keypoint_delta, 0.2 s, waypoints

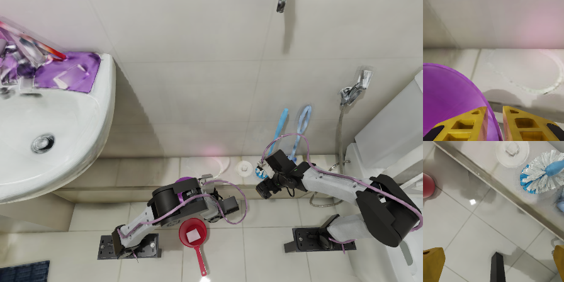R 223 933 305, -18 96 22, 78 0 63, 91. L -55 1016 317, -28 53 80, 96 19 22, 12. Camera 1185, -1 88 47, 100 1 0

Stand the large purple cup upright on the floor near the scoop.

R500500500496500497503500503 L513510472520504498542510509
